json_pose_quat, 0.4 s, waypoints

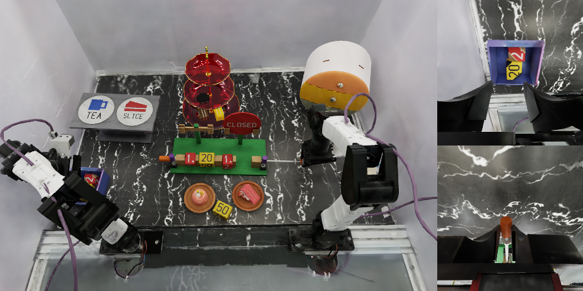R 261 -294 48, -2 -18 -98, -100 4 1, 20. L 173 497 118, 42 -1 -91, -7 -100 -2, 59. Camera -189 3 940, 51 1 -86, -1 -100 -2
{"right": {"position": [0.261, -0.294, 0.048], "rotation": [0.069, 0.689, -0.719, 0.060], "gripper": 0.020}, "left": {"position": [0.173, 0.497, 0.118], "rotation": [0.002, -0.976, 0.034, -0.216], "gripper": 0.059}}

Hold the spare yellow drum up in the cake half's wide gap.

{"right": {"position": [0.261, -0.294, 0.049], "gripper": 0.008}, "left": {"position": [0.145, 0.355, 0.152], "rotation": [-0.076, -0.910, 0.361, -0.188]}}
